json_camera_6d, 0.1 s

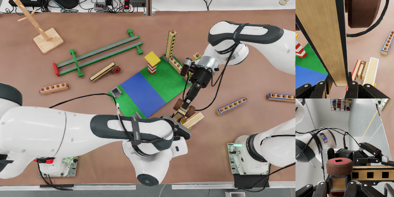R 148 33 713, -53 83 -19, 1 22 97, 32. L 130 93 824, 38 -43 82, 84 53 -11, 32. Camera 1036, -1 -35 -94
{"right": {"position": [0.148, 0.033, 0.713], "rotation": [-0.851, -0.510, 0.124, 0.007, 0.225, 0.974], "gripper": 0.032}, "left": {"position": [0.130, 0.093, 0.824], "rotation": [0.388, -0.729, -0.563, 0.838, 0.534, -0.113], "gripper": 0.032}}

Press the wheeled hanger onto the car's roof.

{"right": {"position": [0.147, 0.032, 0.713], "rotation": [-0.851, -0.511, 0.124, 0.008, 0.225, 0.974], "gripper": 0.044}, "left": {"position": [0.130, 0.093, 0.824], "rotation": [0.388, -0.730, -0.563, 0.838, 0.534, -0.113], "gripper": 0.000}}
